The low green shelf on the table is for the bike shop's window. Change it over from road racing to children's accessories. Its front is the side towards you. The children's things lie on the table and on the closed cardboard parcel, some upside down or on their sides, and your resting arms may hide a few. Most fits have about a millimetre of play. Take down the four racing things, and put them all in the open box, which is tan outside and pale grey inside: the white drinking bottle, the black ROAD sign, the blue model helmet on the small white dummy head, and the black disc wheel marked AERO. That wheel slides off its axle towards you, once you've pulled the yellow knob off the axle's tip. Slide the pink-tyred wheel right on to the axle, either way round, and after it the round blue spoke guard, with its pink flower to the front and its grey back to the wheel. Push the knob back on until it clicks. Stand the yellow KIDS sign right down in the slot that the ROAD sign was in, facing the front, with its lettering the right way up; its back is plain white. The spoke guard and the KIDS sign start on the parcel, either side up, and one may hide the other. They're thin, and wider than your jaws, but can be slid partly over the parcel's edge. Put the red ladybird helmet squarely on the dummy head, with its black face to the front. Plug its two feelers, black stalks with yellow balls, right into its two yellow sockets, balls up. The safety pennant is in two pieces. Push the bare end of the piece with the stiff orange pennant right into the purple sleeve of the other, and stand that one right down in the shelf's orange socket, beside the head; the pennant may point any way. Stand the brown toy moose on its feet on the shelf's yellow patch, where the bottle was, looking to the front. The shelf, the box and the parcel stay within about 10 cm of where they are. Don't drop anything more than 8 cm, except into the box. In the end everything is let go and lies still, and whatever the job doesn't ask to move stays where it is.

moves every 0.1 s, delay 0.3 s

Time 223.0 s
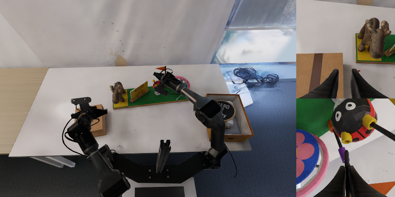C557 R524698415502576565410472534005 L427674349488565575599501516017

R501502501
hold
hold
hold
hold
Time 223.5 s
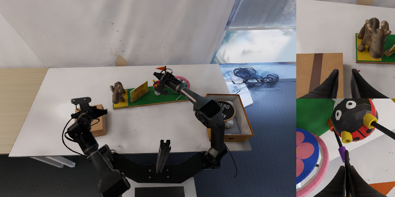C557 R524699416502575566410472534005 L427674349488565575599501516017

R498503499499500500497
R497506499
R498505499498500500497
R498504499
R498504499
R497503499
R498503499
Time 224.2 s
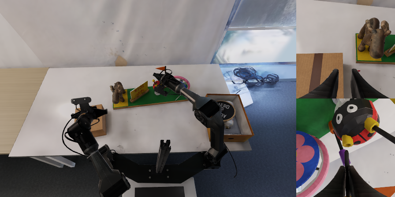C557 R524701415503576565410473535005 L427674349488565575599501516017

R498503499499501501497
R498502499
R498503498498500501497
R498502498
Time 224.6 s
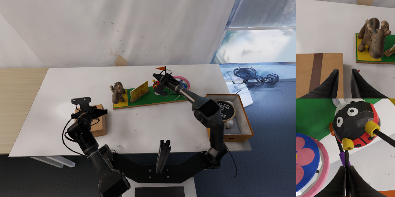C557 R523702415503576565410474535005 L427674349488565575599501516017

R498502498
R498503497
R498506498498500500497
R497508499
